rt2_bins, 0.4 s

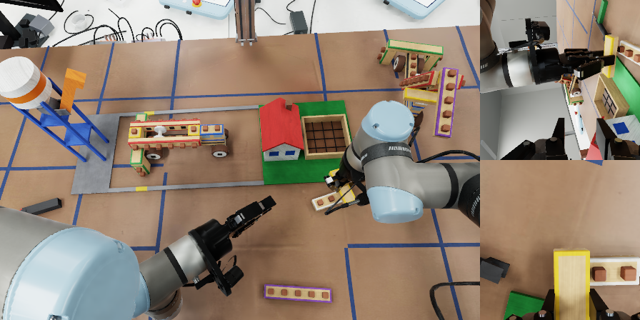R 459 -247 54, -1 0 -100, -31 95 1, 31. L 374 -45 185, 56 -80 -20, -3 22 -97, 32. Camera 192 -19 828, 41 5 -91, 0 -100 -5

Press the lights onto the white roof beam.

0 124 126 127 128 128 128 254 128 128 128 128 128 128 163
